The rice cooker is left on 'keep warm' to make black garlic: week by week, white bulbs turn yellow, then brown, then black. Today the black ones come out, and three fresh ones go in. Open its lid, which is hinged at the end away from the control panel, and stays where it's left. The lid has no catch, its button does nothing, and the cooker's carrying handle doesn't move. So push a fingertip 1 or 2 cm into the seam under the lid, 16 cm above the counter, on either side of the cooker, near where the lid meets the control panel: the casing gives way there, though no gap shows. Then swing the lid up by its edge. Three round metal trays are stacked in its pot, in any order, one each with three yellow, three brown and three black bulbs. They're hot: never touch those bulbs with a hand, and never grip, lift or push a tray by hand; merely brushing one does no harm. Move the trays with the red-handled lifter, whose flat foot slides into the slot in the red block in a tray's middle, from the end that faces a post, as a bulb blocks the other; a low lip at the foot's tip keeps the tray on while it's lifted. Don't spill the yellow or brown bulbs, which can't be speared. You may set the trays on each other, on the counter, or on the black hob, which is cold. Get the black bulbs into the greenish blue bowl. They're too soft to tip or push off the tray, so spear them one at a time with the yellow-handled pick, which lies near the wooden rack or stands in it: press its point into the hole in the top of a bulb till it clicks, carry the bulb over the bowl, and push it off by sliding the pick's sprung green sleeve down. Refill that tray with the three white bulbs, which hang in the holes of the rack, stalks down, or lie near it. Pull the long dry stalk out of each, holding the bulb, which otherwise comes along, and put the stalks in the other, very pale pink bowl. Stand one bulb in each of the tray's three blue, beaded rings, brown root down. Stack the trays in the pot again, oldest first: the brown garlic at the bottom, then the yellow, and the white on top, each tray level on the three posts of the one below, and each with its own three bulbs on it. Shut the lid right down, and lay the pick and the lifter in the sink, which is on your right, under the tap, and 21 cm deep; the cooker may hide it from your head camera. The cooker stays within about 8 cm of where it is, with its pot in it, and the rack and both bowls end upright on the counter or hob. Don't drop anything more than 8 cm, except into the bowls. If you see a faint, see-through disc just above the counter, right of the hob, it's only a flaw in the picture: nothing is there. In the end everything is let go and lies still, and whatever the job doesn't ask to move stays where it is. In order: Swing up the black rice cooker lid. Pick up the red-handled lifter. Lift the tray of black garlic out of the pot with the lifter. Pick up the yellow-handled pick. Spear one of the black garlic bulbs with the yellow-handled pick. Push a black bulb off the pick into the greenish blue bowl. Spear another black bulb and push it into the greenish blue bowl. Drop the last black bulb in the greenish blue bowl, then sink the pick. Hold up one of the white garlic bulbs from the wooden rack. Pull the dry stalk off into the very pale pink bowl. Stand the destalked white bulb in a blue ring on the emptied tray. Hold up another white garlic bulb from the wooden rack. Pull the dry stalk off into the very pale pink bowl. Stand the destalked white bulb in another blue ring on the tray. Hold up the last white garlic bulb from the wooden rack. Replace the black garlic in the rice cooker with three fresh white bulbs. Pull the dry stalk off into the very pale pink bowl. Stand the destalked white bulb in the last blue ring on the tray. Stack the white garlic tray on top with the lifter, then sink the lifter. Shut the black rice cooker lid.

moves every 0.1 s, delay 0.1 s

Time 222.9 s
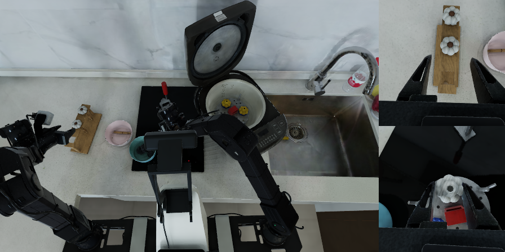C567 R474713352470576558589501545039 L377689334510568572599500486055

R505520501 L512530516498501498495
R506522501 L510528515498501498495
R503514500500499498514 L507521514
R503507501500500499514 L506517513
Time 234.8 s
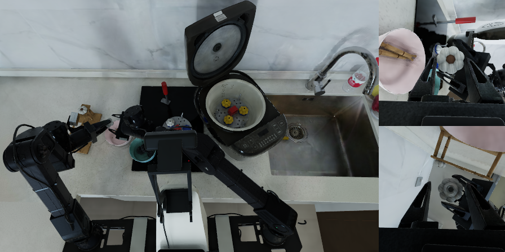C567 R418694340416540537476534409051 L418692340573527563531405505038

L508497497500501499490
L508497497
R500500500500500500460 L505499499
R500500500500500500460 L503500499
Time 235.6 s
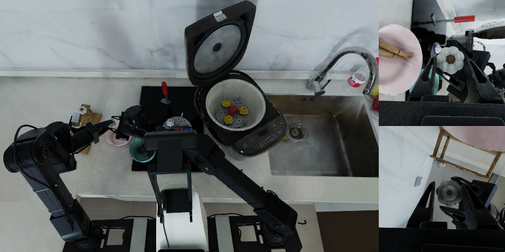C567 R418693339416540537476534409038 L420691339572527564531405504038

L503500499
L503500499
L503500499
L503500499
L503500499
L503500498
L503500498
L503500498499501499518
L503500498499501499518
L502500498500501499516
R499498499 L498501501
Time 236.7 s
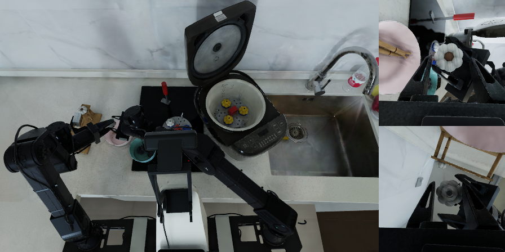C567 R418693340417540538475535410038 L422691339574526562529405505054

R500501498 L497501502
R500501498 L497501502
L498501501
hold
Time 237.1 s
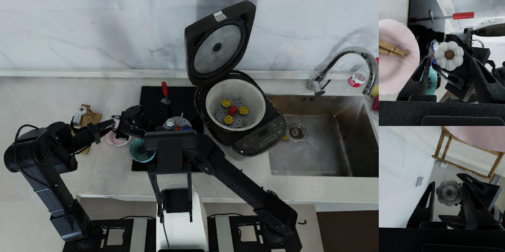C567 R418693340416539538475535410038 L422691338574526562529404505055

hold
R509499497502498496490 L485497495501499504500
R517497495503497493490 L472493489502500508500
R517494495503498494490 L472490490502499507500
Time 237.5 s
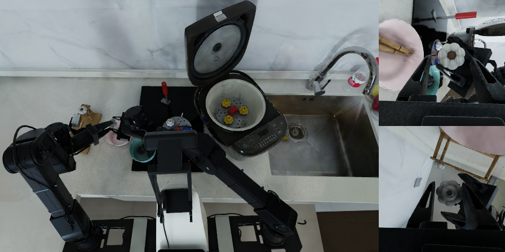C567 R420694339417542537478537410038 L419692337573528562533406505055

R517497498505496491490 L477491500504499511500
R518504498506494486490 L478495505504500516500
R520507498506493483490 L479494510504500517500
R520506499507493483490 L481494512505500518500
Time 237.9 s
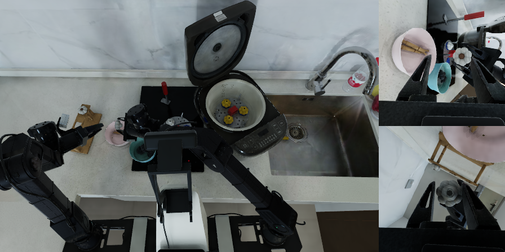C567 R426694337421551535491546412038 L410691335568539562549413501055

R520504500507493484490 L482495512505501518500
R520503500507494484490 L482495511504501518500
R519502499507494484490 L482495511504501518500
R516502496507492484490 L483494511505501518500
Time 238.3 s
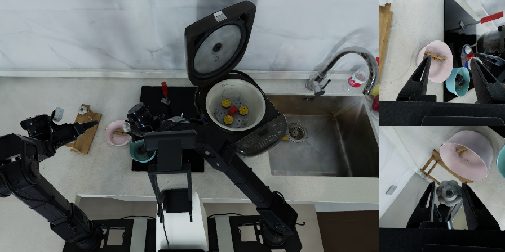C567 R434696336432565534512556418038 L402691339557553564570429496055

R516502496506492484490 L483495511505501517500
R517502497506493484490 L483495511505501517500
R517502497507493485490 L484495511505501518500
R516502497507492485490 L485495511505502518500
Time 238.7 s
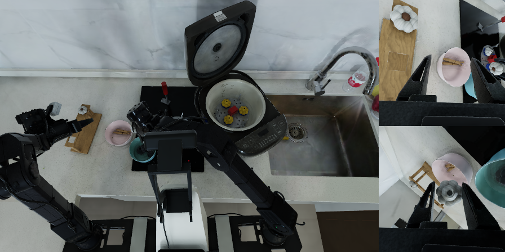C567 R442698336445576535534559426038 L395690342543562566586449492055

R517503496507492484490 L486495511505502518500
R517504496507493484490 L485495511505502518500
R517503496507493484490 L486495511505502517500
R517503496507492484490 L485495511505502517500
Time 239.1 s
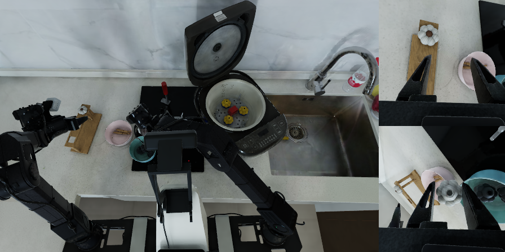C567 R450700336459582539554556437038 L387690346527568568596474489055

R517504496507492484490 L485495511505502518500
R517505495507492483490 L485495512505502518500
R517505495506492483490 L493496508504502510500
R517504495506492484490 L500497504502501502500
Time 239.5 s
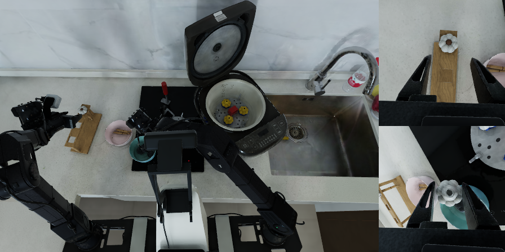C567 R457702336475585546572548450038 L381689349511570571599498486055

R518504496507493484490 L502500501
R518505495507493484490 L502500501
R517505495507492484490 L502500501
R517505496506492483490 L502500501
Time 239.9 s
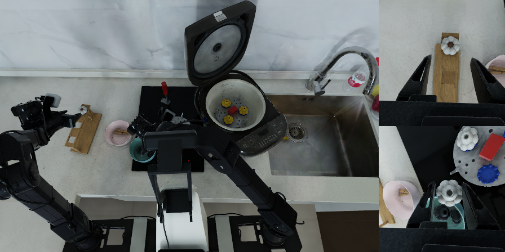C567 R465704335490584553586534463038 L380689350510569572599500486055

R517504496506492483490
R517505496507492484490
R518506495507492484490
R518506495506493484490
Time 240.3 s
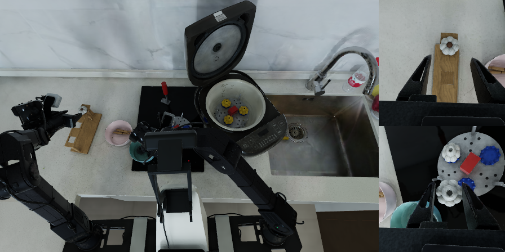C567 R472706335503579562596516476038 L381689350511569571599499485055

R510504496504496491490
R504507497502498496490
R503509499501498497490
R504510500501499497490
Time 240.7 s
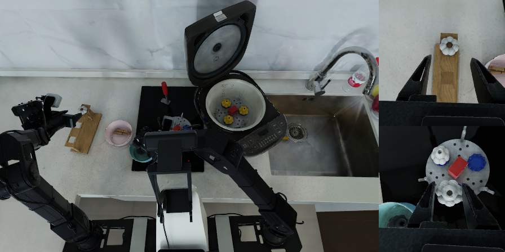C567 R476708334508574566598506482038 L381689350511569572599499485055

R504510500501500497490
R504510501
R504511500500499497490
R504510501501499497490
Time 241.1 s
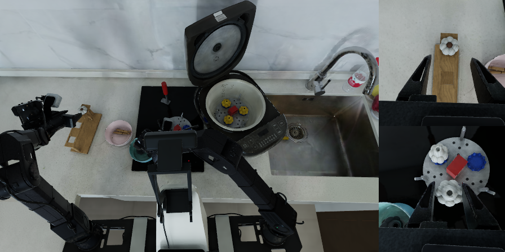C567 R477710334509573567598503483038 L381689350511569572599499485055

R504509501
R503507500
R502504500
R501503500
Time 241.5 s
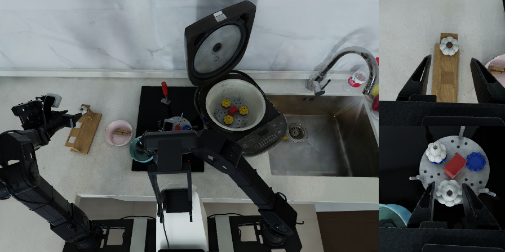C567 R478712334510572568599502483038 L381689350511569572599499485055

R501502500
R501503500
R501503500
R501502501
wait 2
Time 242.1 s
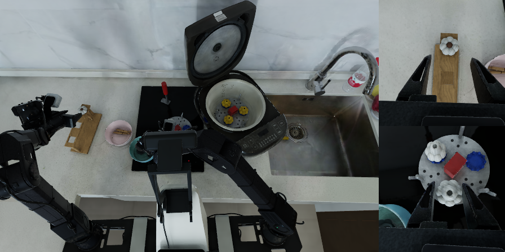C567 R478713334510572568599501483038 L381689350511569572599499485055

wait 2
R501508501 L502512507
R502516502 L505523515
R503520501 L507529516499499499495
R503518500 L507527513498499499495
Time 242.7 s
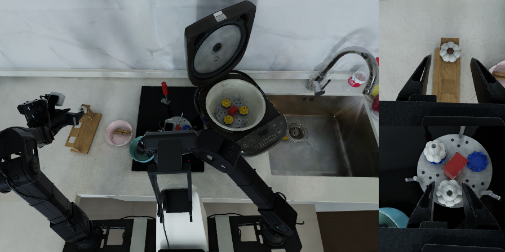C567 R478716335511572569599502483038 L382693354510568573599500486055

R500509499499500500514 L505520512
R500503499499500500514 L503516512
R499500500500500501512 L501507509500500500460
L500502504501500500460
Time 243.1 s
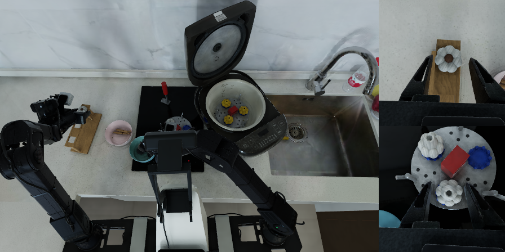C567 R479720335511572569599501483050 L383701359510569571599500486045

L501499501501500500463
L501500500500500500463
L501501499499500499463
R498486494 L500500499
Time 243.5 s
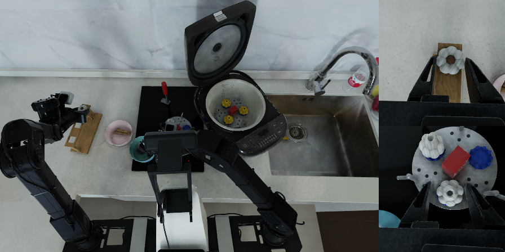C567 R479720335511572569599501483051 L383701360510569572599500486039

R496472489
R493472490
R487476495499502509489 L498485500
R485482497495505513489 L497470499500500501490
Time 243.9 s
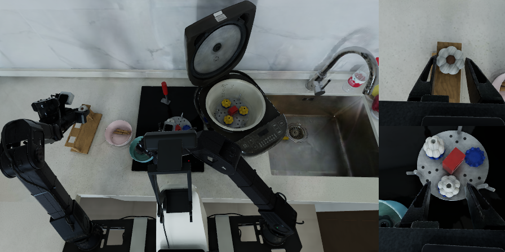C567 R478713332510573567598503482049 L383701359511570571599499486039

R488487498496503510493 L497469501
R488487502497504511500 L497465503503500502490
R487491502495507514500 L499464501
R490493503496505510500 L498470501
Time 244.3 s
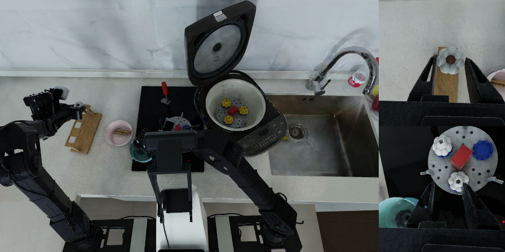C567 R474709331503579561595516475040 L383691359510570570599499486039

R489493504496505511500 L500468501503500498490
R486494503494507514500 L502469498501499494490
R483492504494508516500 L507477495501498489490
R483491504494507517500 L511486494502498484490
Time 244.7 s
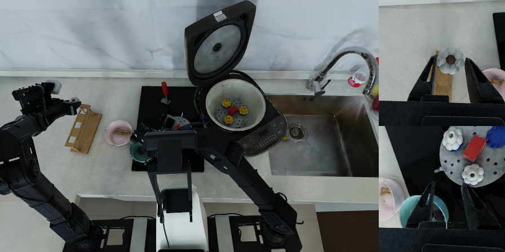C567 R468706331493584555589530465040 L385680358515569571599492487039

R483493504493507517500 L513499491500498482490
R484492505493508517500 L512506489499498482490
R483491505494508517500 L513508488499498482490
R483491504494508516500 L513509488498498482490
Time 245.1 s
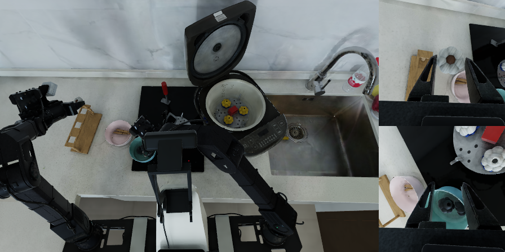C567 R461704332478586546576545452040 L391679356530562573594467489039

R483490504494508516500 L513510488497499482490
R482490505494508517500 L513511489497499482490
R483492505494508517500 L512512489497499482490
R484491505494508517500 L512513488496499482490
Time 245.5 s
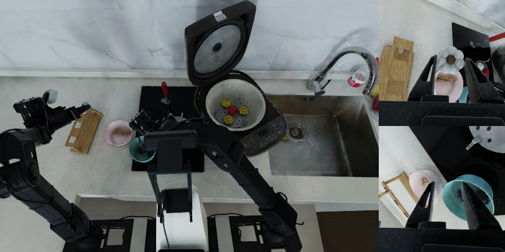C567 R454701332463584540558554439040 L397682352545553572581443491039

R484492504493507517500 L512512487495500482490
R484491503493507517500 L512511487495500482490
R485492504494508516500 L511511488495500482490
R484491504494508516500 L511511487495501483490
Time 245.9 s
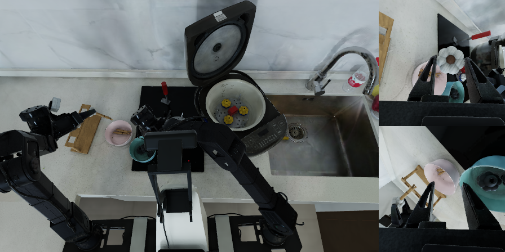C567 R447698333448578535538558428040 L403685348558542570563422495039

R484491503493508517500 L512510487494502483490
R484492503493507517500 L513509486493502483490
R485494503494507516500 L513509486492502483490
R484493504494508516500 L512508486492503483490
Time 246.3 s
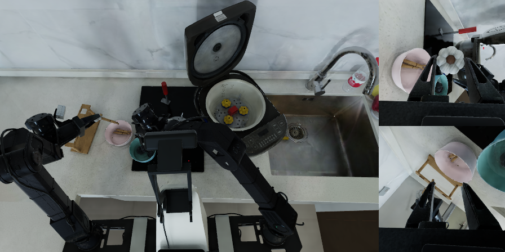C567 R440694334434567534516556419040 L408688344569531565541409501039

R484493503493507516500 L507506491496502490490
R483495502493507516500 L503504496
R485496500494506514500 L501501498
R487498498495504511500
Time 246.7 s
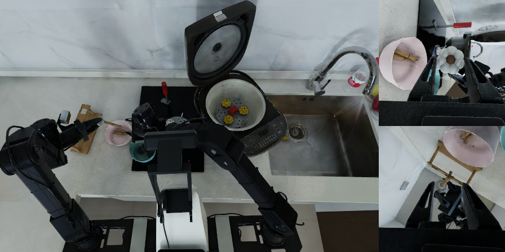C567 R434691335424555535494548413040 L410690341573526563530405505039

R488497497496503509500
R491498498497502507500
R492498497498502506500
R491498497497503507500
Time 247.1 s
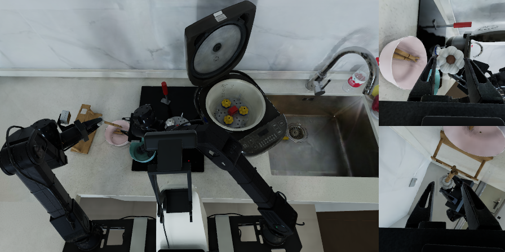C567 R431689336420547536484542411040 L410690341573526563529405505039

R490497497497503507500
R491498497497502507500
R491498497497502506500
R494499497499501503500
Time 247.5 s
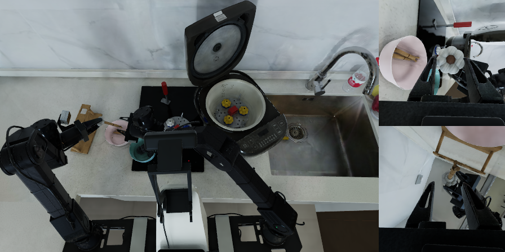C567 R428688336417541538477536410040 L410690341573526563529405505039

R496500496
R497498498
R498498498
R498498498
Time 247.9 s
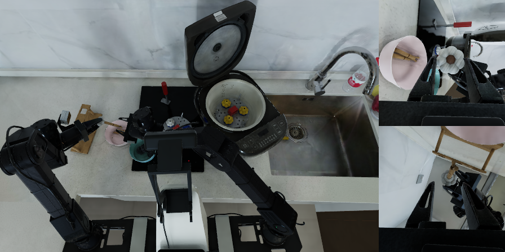C567 R427689335417540538476535410040 L410690341573526563529405505039

R498499498
R499499498
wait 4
R490506507 L500495500
R481511514 L499490500
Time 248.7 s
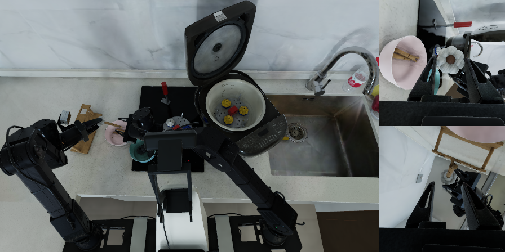C567 R426688335416540538476535410040 L410690341574526563529404505039

R486512512 L499491500
R487512509499501500490 L499495502
R487509511499501500490 L498499501
R490505510500501500494 L498499501
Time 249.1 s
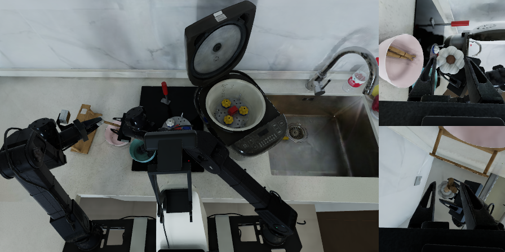C567 R420692338416540537476535409034 L411687340574526562529404505039

R497505506500501500469 L498499501
R501502504500501500469 L498499502
R502501504500501500483 L498499501
R502501503500500500491
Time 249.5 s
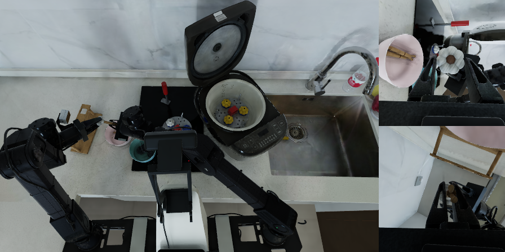C567 R417693339416540538476535410009 L411687340574525562529404505039

R502501503500500500491
R502502503500501499491
R502502503 L494498501502498505490
R502502502 L489497501503496509490
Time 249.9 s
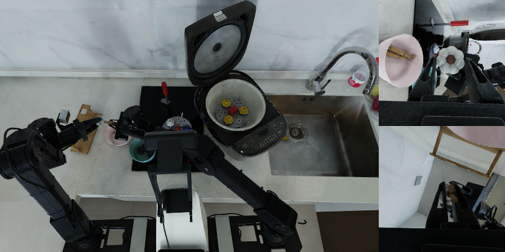C567 R417692339416539537476535409009 L411687340574526562530405504039

R502501502 L489496501502496506490
R502500502 L490496501
L493498500
R498499497 L493497501
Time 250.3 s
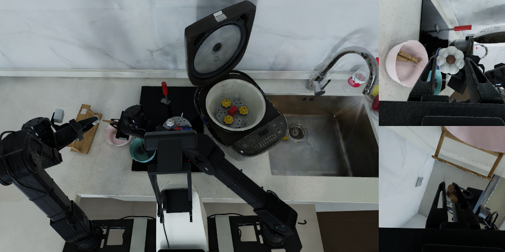C567 R418693340417540538475535410009 L407686340569530566536407503039

R498498498 L494497501
R499499499 L494497501
L494497501
L494497501
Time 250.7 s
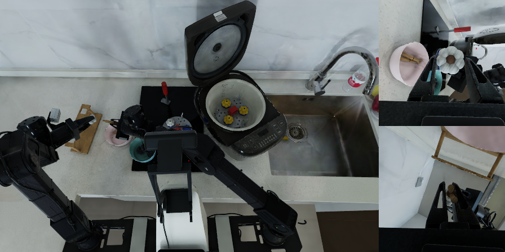C567 R418693340417540538475535410009 L404685341569530566536407503039

L497498500
hold
hold
hold
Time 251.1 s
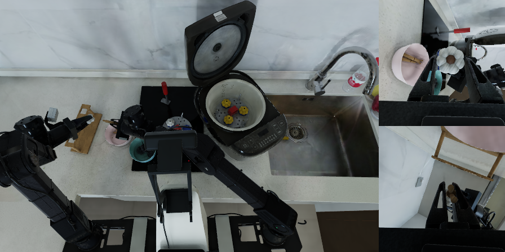C567 R418693340417540538475535410009 L402684341569530566537407503039

hold
R499500499500499500540
R500500499500500500540
R500499500500500501534
R500500499500500500514
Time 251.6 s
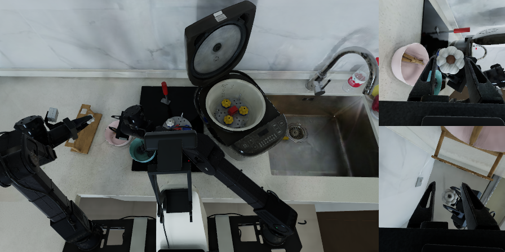C567 R418693340417540538475535410043 L402684341569530566536407503039

hold
hold
hold
hold
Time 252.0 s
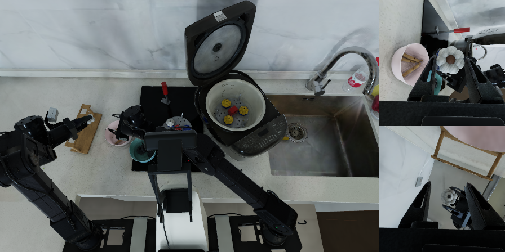C567 R418693340417540538475535410051 L402684341569530566536407503039

hold
hold
L513508500499501498490
L525515500498502496490
L525517497497502496490
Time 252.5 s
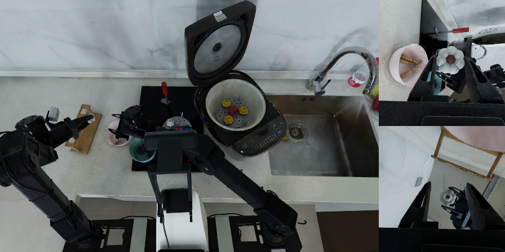C567 R418693340417540538475535410051 L405684341570528565536407502039

L521517496497501496490
L519514498498501497490
L519515497498502497490
L515512498498501497490
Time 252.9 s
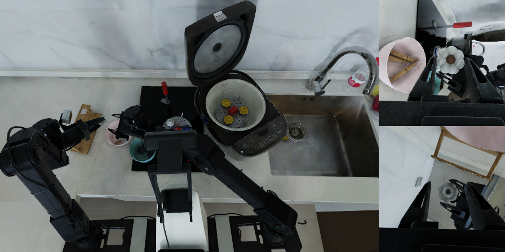C567 R418693340417540538476535410051 L413690341573526564532405503039

L510509498
L508505497
L508503497
L509501496
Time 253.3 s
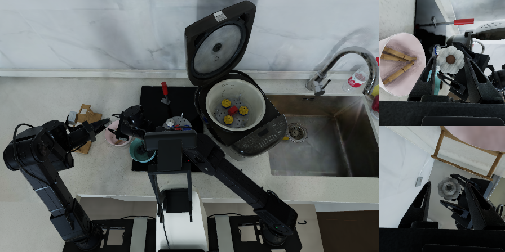C567 R418693340417540538476535410051 L417692341573525563530405503039

L509500496
L509500496499501499490
L508499497
L505500498
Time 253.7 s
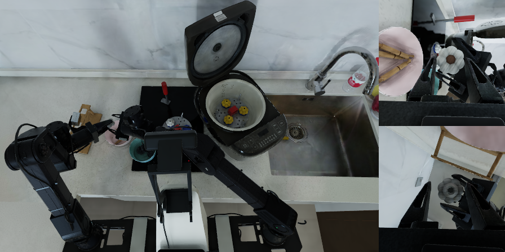C567 R418693340417540538476535410051 L420692340574525562530405504039

R500500500500500500460 L503500499
R500500500500500500460
R500500501500500500462
R500500501500500500462
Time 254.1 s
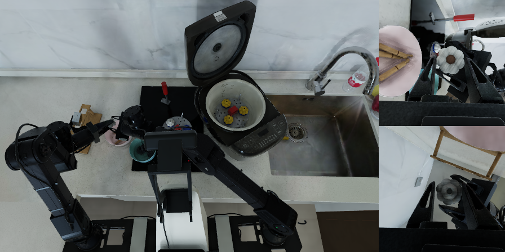C567 R418693339417540538476535409038 L421692340574525562530405503039

R500501501500500500462
hold
hold
hold
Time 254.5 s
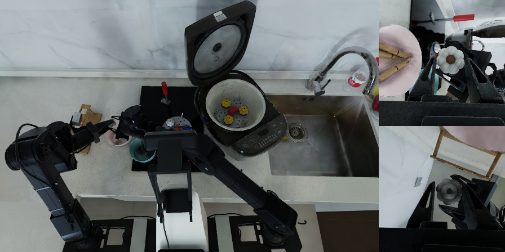C567 R418693339417540537476535409038 L421692340574525562529405504039

hold
L501500499499500499518
L500500499499500499518
L500501499500500500515
hold
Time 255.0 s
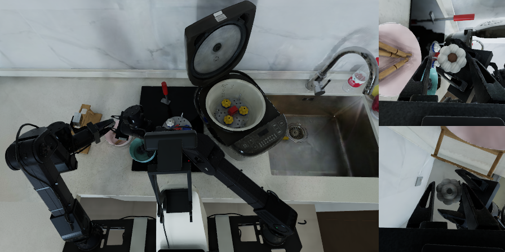C567 R418693340416540538476535409038 L421692339574525562529404505054

hold
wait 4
R510499497502498497490 L487493496502499502495
R519496495505496495490 L475486492504499504495
R518494497504497496490 L476486494504498504500
